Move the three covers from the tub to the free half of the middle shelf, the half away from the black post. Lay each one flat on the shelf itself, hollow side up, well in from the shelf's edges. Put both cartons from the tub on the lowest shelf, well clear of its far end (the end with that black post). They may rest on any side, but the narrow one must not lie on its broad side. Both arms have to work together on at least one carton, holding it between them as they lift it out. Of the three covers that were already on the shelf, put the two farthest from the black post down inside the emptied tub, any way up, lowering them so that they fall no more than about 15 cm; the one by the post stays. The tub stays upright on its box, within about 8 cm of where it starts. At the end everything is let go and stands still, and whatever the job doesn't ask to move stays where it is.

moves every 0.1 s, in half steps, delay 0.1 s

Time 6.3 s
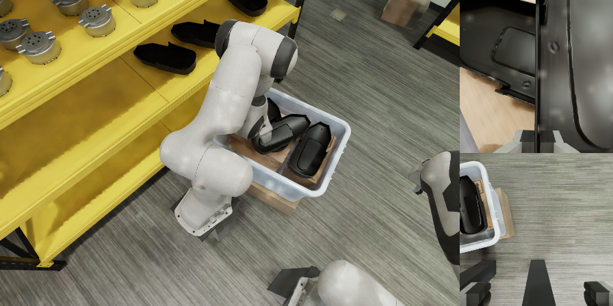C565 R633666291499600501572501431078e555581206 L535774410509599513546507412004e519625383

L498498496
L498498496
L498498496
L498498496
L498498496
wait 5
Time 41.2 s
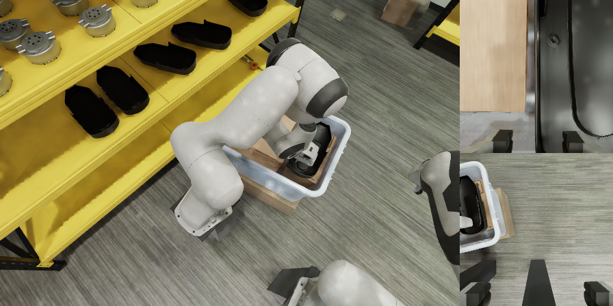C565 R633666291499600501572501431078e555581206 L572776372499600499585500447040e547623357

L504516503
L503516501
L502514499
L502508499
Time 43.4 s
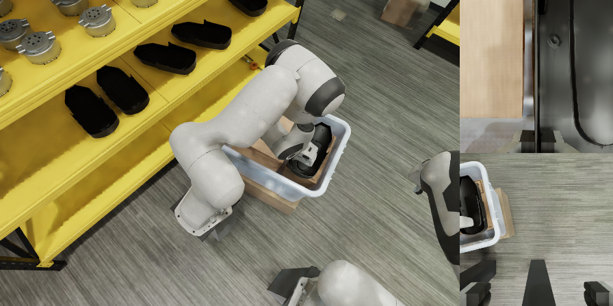C565 R633666291499600501572501431078e555581206 L573778372502600498584498446005e547625359

L499496498
hold
hold
hold
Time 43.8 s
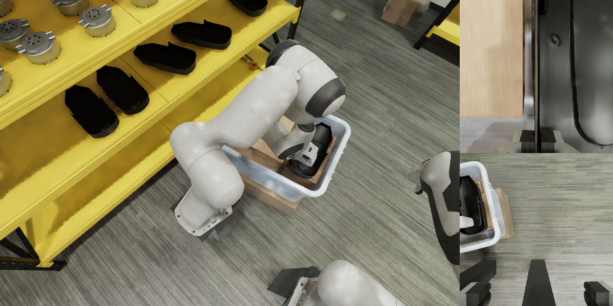C565 R633666291499600501572501431078e555581206 L573778372501600499584498446005e547625359

hold
hold
L497484499
L497470499
L498442501499498498496
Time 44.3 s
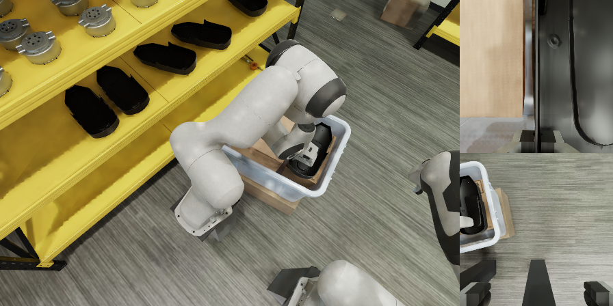C565 R633666291499600501572501431078e555581206 L573777372501600499584499446005e547623358

L500420500498498496496
L499388498495498494496
L497366495491498491496
L482344500488498488496
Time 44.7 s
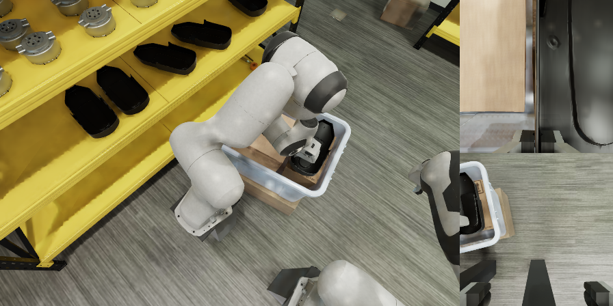C565 R633666291499600501572501431078e555581206 L574765372502600498585497447005e540612357

L465332510487500486496
L433348550490494489496
L405368585494488492496
L391392611496484495496
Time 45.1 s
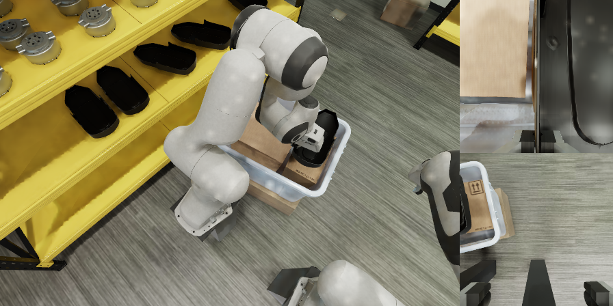C565 R633666291499600501572501431078e555581206 L568743377507599492587490452005e521596356

L391408620496482497496
R501514515 L396416622500482496496
R502528532 L404416620502482495496
R504552560500496500500 L407414617507484492496
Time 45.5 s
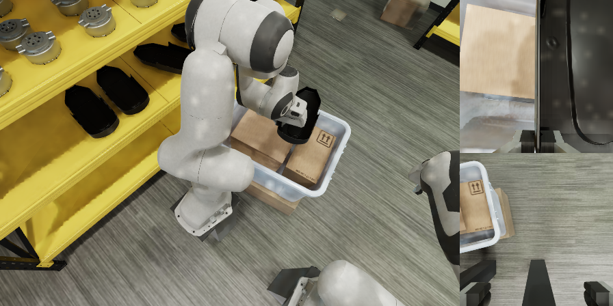C565 R633667291500600501573501431078e556581208 L549731395508599491592489462005e503586354

R506572583 L408412619511484490496
R506596612499494503500 L410406622516484488496
R507612632499494503500 L409402625521486488496
R510620648498494505500 L391416607519484489496
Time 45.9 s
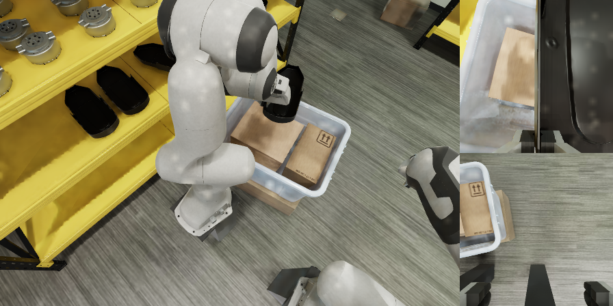C565 R633677302502600501575499434078e565577218 L534719412513599498595487471005e495581347

R515624659498494505500 L375432586515482490496
R518628664498494505500 L353458554510480493496
R520630668500494504500 L334476532505478496496
R521632667500494504500 L324488517504476498496
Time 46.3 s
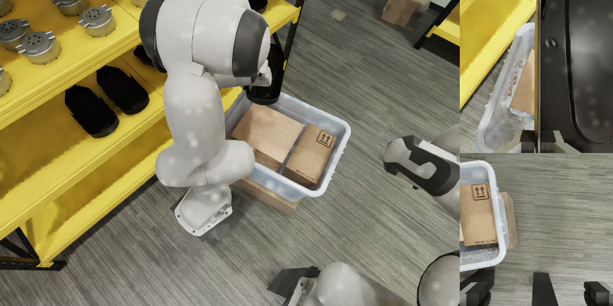C565 R634694322501600501578500437078e581576240 L513711421517598505597484481005e490579340

R522632664499494503500 L321490509504474498496
R524630663498492501500 L322488507508474498496
R524630663499492498500 L322484507509474500496
R522630664499492498500 L322478502510476502496
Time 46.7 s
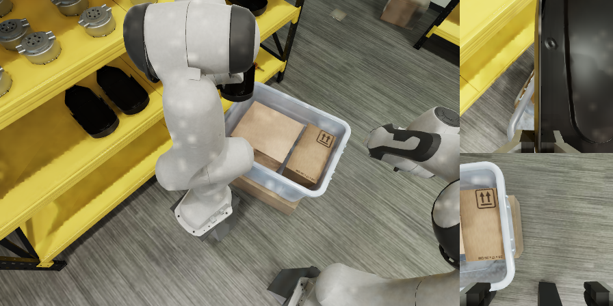C565 R635712343499600500580501440078e596585263 L486711421517598509598483496005e485578338

R522632664499492498500 L322474498512476503496
R524632663501492497500 L333480469508478503496
R529634663500492496500 L341486440504478503496
R530634661500492496500 L353492410499478503496
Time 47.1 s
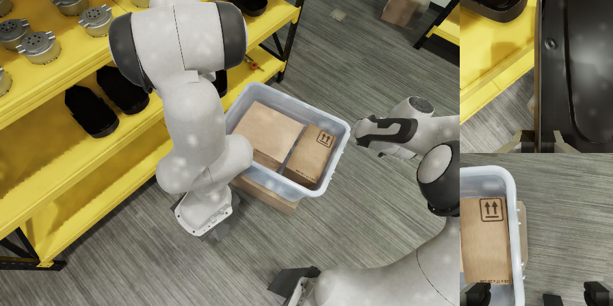C565 R636732366498600500583502444078e606604284 L458709416515598514598484511005e481577334

R531634658500492496500 L363492392496478502496
R529630641499494494500 L368488381496478502496
R529626626499494494500 L369484376496478502496
R525616599499496494500 L368482375495478504496
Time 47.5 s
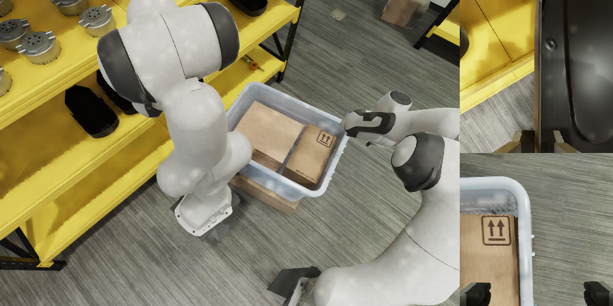C565 R637747382498600500585502447078e609621295 L441710401515598513596483524005e479576329

R522606580499496494500 L365480374494476507496
R522598560499496494500 L363480374495474509496
R521592550499496494500 L361482375496474511496
R519588540499498494500 L361484375497472512496
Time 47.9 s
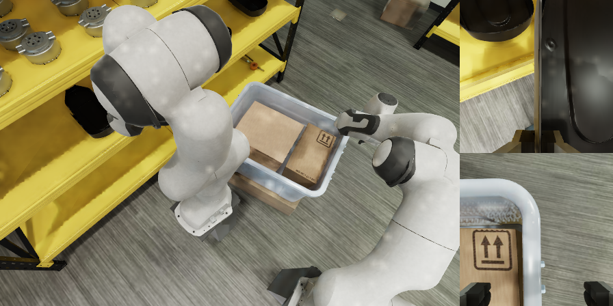C565 R638762390497600500585502447078e610638302 L422708382511599513591485539005e477575322

R517588532499498494500 L360488376497472512496
R515580526501496493500 L358492377496472515496
R515572522501496493500 L350494379495472518496
R514548520501496493500 L343498379494472520496
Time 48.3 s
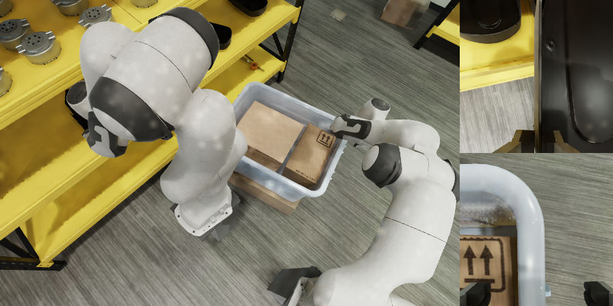C565 R638773392497600499585502447078e610649304 L404707363505599515583488554005e475576318

R514528520501496493500 L338506377492474521496
R513512518501496493500 L333514376491476522496
R512504516501496493500 L328518375489478523496
R510502513501496493500 L331530372488482521496
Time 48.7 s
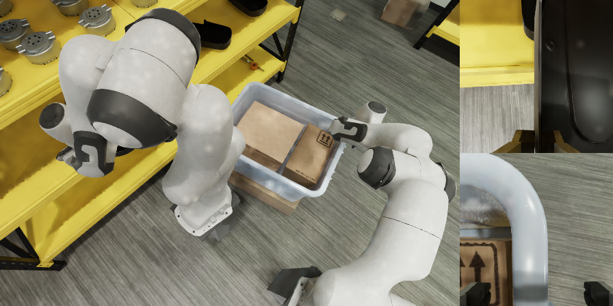C565 R639776393498600500585502447078e610654304 L386706345493599516574495567005e469577318

R510504511499496494500 L336542368486486518496
R509506509 L339572397487494515496
R505508506 L338598428487500510496
R504508505 L336618485496504506496
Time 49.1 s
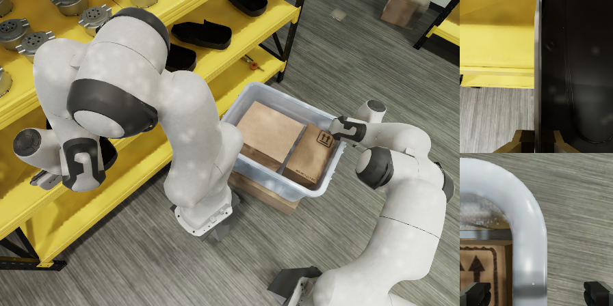C565 R640776394500600500586500449078e610655305 L367710329485598514570500572005e456582325

R503504501 L334632532506504504496
L334618574508504503496
L335602596506504504496
R499496498 L346574599
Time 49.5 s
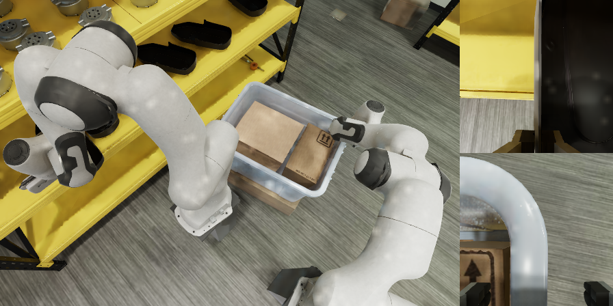C565 R640777394501600500586499449078e609656305 L346725340484597518571499570005e436595335

R499496498 L356554597
R499496498 L377544580495498498496
R499496498 L394542566490500494496
R499496498 L419544538484500490496
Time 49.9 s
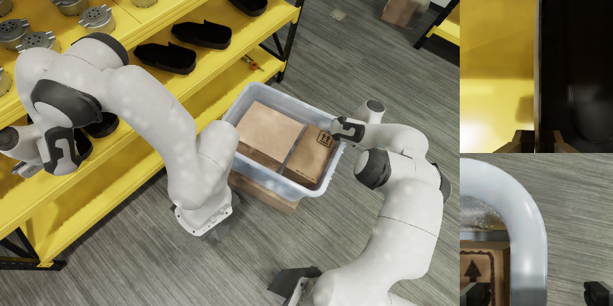C565 R640777394501600500586499449078e609656305 L333729353484597519571497570005e428605342

R499496498 L437548517479500488496
R499496498 L453546498480500490496
R499496498 L462542489481500492496
R499496498 L468534484484500494496
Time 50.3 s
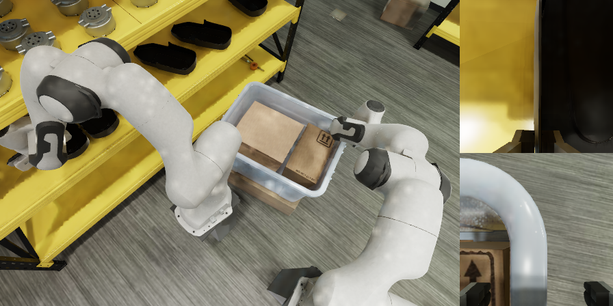C565 R640777394501600500586499449078e609656305 L328732357490599514571497570005e426611347

R499496498 L472528482488500497496
L474522483488500499496
L477520484491500500496
L480520485491500500496
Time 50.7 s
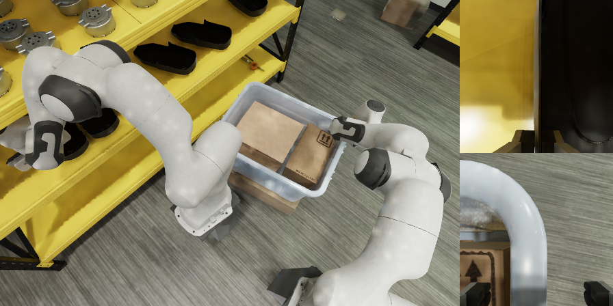C565 R640777394501600500586499449078e609656305 L327733357492599512571497570005e425613348

R498500496 L480520485491500500496
R496502497 L481520487493500499496
R496502497 L485516492
R498502496 L489510496
